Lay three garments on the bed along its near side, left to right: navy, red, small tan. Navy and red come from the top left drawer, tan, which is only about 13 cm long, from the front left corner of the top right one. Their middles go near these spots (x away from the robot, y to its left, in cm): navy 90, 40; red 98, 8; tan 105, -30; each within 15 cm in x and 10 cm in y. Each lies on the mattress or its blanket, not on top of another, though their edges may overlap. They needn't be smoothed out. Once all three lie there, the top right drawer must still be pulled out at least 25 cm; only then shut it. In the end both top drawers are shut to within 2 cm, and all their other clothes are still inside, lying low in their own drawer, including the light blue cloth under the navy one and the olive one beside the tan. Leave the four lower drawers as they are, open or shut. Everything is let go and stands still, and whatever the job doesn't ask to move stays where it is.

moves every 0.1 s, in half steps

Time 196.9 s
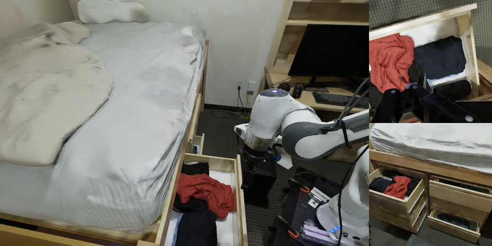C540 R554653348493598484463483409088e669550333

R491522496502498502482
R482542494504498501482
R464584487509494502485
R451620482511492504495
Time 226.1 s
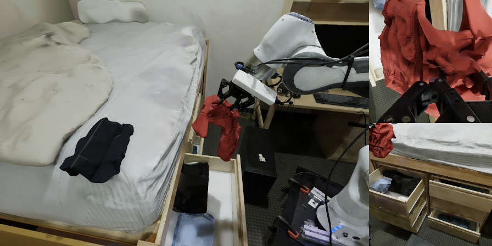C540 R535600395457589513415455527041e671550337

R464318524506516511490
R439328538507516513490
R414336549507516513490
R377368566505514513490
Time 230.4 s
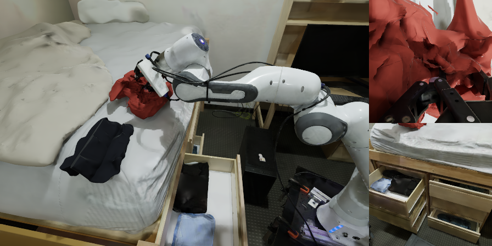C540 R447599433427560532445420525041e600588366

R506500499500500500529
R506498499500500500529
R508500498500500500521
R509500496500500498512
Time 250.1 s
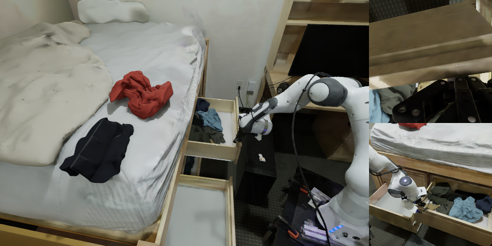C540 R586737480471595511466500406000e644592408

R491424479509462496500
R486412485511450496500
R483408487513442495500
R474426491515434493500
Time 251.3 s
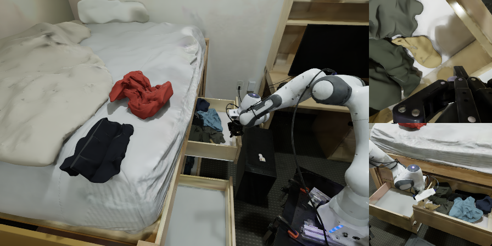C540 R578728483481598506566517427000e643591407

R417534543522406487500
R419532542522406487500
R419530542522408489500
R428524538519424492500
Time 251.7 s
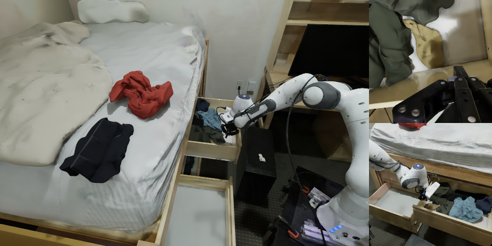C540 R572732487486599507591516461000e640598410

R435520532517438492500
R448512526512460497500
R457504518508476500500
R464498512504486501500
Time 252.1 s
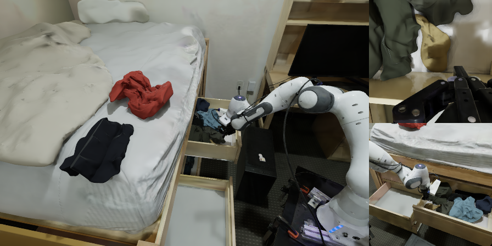C540 R568735490487599509598514484000e638604411

R467496509504490501500
R468494505503492503500
R466494503503494503500
R472496502
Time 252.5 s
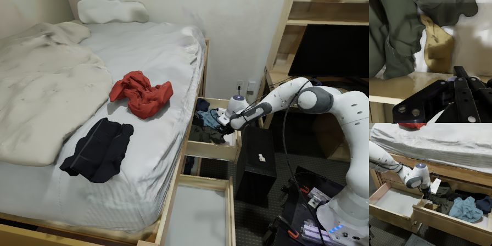C540 R565735491487599510598514488000e637605412

R482498502
R495500503
hold
hold
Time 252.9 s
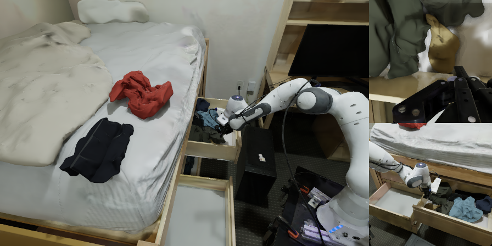C540 R564735491486598510598515489000e637606412

hold
hold
hold
R499498496
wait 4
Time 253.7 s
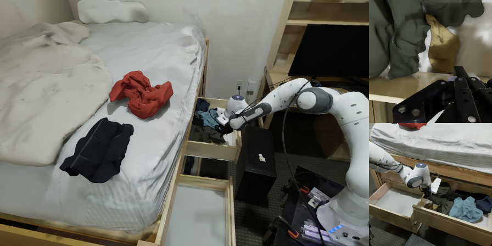C540 R564735492486598510598515488000e637606412

R496518499501502496540
R490536500503502493540
R478570503504502489540
R469598509505502485540
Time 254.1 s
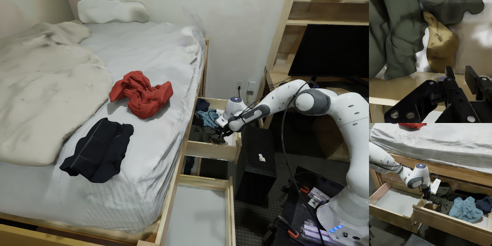C540 R563739490489599510598512487027e635609412

R460616515506502482540
R455624520508502480533
R458610525508500482524
R463594528509500486514
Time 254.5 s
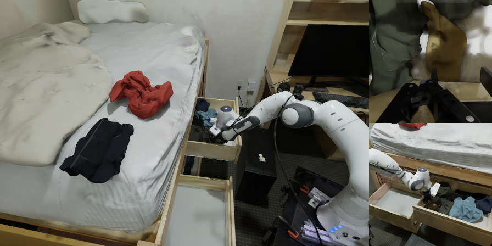C540 R558755489498599510599503487062e626623411

R474560530509500492505
R484532530507500494500
R494512528505500497500
R497500523
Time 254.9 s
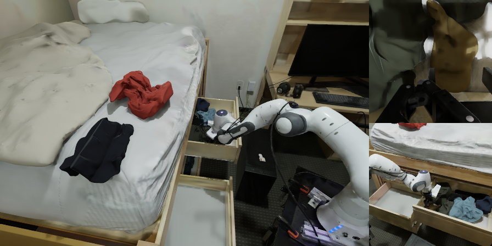C540 R556761491500599512599502486064e623632409

R496498517
R496500511
R497504507
R498506502
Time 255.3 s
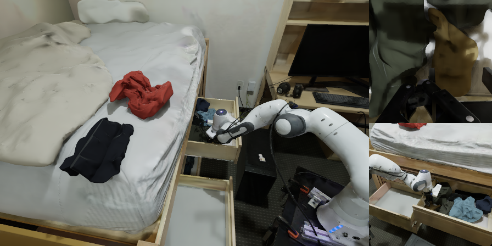C540 R556760492501599513599501487064e622633409

R498504500
hold
hold
hold
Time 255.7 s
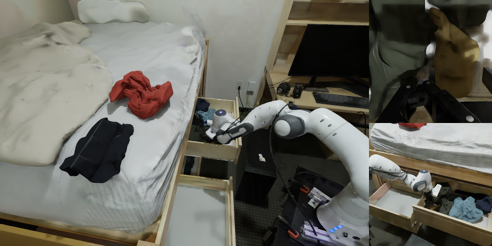C540 R556761493501599514599501487064e622635409

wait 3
R502514502500502500500
R501528504
R501536506
R497538507
R495536507
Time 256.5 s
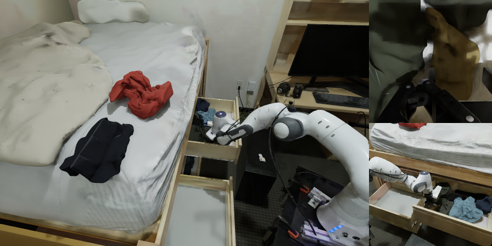C540 R557765493502599514599500486064e622638408

R493532508
R493526508
R493522508
R493520508
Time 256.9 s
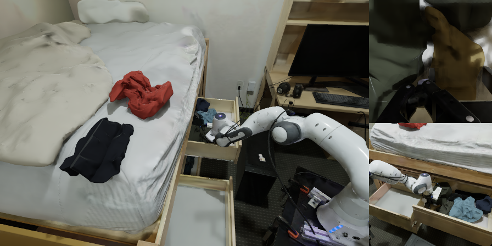C540 R557769493502599514599500486064e621643408

R495520505
R495514505
R495510503
R495506503
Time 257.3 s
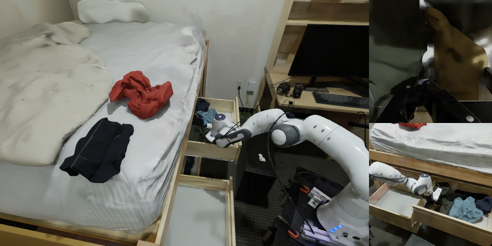C540 R557771494502599514599500486064e621646407

R496502501
R496502501
hold
hold
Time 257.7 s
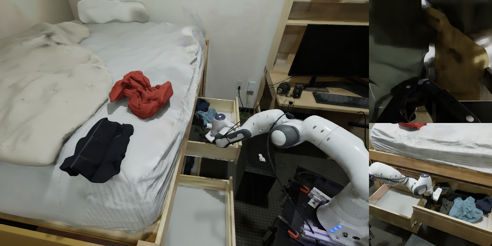C540 R556771494501599514599501486064e621647407

hold
hold
hold
hold
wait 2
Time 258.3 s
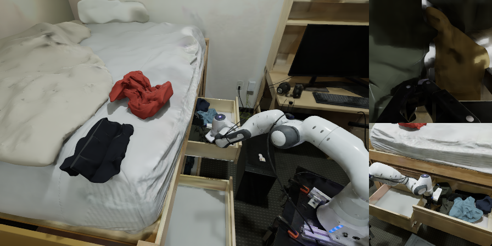C540 R556771494501599514599501486064e621647407

R500498500500500500460
R500496500500500500460
R500496500500500500460
R500494500500500500460
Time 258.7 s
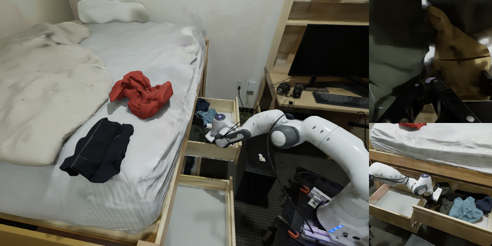C540 R556771494501599514599501486049e621647407

R500492500500500500460
R500490500500500500460
R502482498500500500460
R503476497
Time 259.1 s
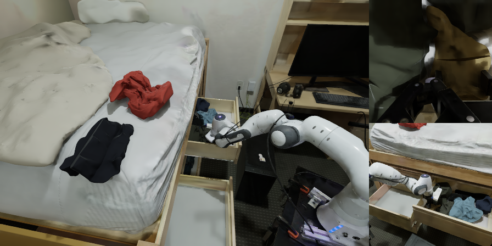C540 R556771494501599514599501486049e621647407

R505468495
R507462492
R510454490
R514446487
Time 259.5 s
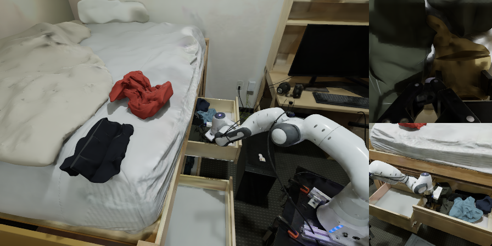C540 R556767495501599514599500487049e621644407

R517440484
R519436484
R520430481
R520428479
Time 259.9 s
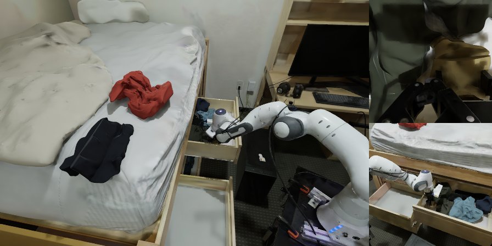C540 R557760495502599514599500488049e622635409

R518412480500498508490
R516398478501492512490
R513374477502486518490
R513354473501478522490
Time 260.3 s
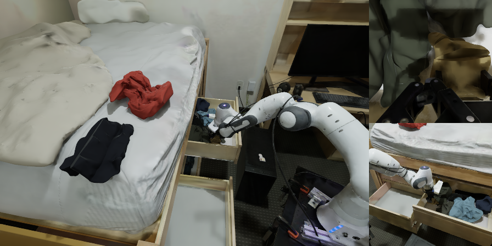C540 R557748497496599515599506490049e626623410

R512348469501474522490
R513352464501472522490e576350492
R512378461502476518490
R510404459501480514490
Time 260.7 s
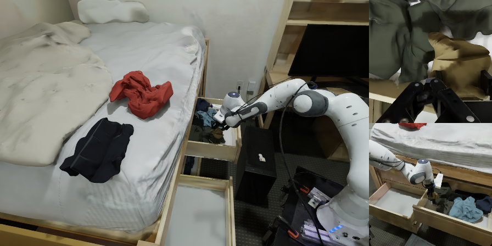C540 R558729498485598515599515501049e634607411

R505440458500486510490
R502466463500492508490
R500480469501494506490
R498486474501496506490
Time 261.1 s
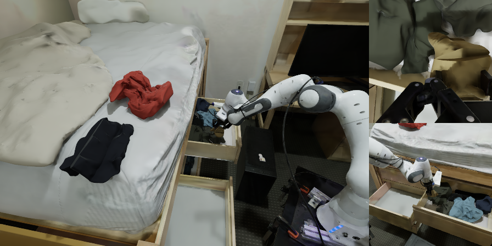C540 R559725495483598514598517505049e637602410

R497486478
R498482482
R500484482
R504490483
